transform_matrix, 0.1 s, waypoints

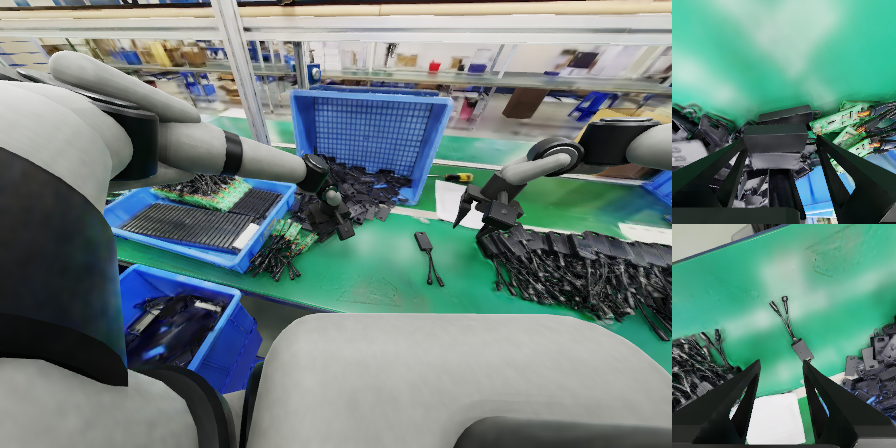R 370 -255 151, -11 18 -98, 52 85 10, 51. L 486 95 37, 15 15 -98, -53 85 5, 83. Base. Camera 62 61 482, 70 0 -72, 1 -100 0
right matrix: -0.846 0.522 -0.108 0.370 0.499 0.847 0.183 -0.255 0.186 0.101 -0.977 0.151; gripper: 0.051
left matrix: -0.834 -0.532 0.146 0.486 -0.512 0.845 0.153 0.095 -0.205 0.053 -0.977 0.037; gripper: 0.083
base: 0.000 0.000 0.000

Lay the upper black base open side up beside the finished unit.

right matrix: -0.800 0.580 -0.150 0.373 0.531 0.803 0.272 -0.235 0.279 0.138 -0.950 0.153; gripper: 0.052
left matrix: -0.829 -0.540 0.146 0.484 -0.521 0.840 0.151 0.093 -0.204 0.049 -0.978 0.056; gripper: 0.042
